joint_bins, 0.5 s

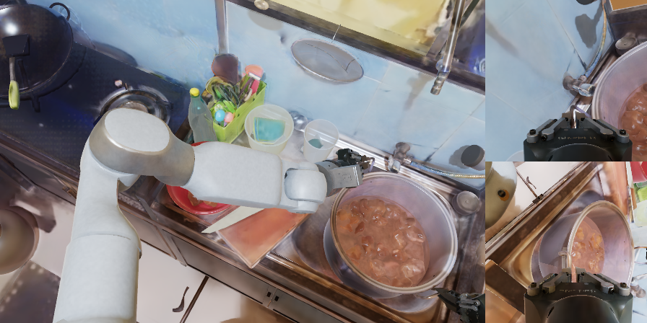R joints -56 -22 -42 128 -17 5 8, 251 -325 123, 48 41 -78, 73 30 61, 8. L joints -11 -74 89 -86 -65 14 -23, 556 -183 111, 56 -61 -57, -82 -31 -47, 8. Camera 81 74 1007, 44 5 -90, 12 -99 0

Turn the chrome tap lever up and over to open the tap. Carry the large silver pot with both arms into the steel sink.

125 141 127 120 124 123 127 0 139 126 125 138 136 126 131 0
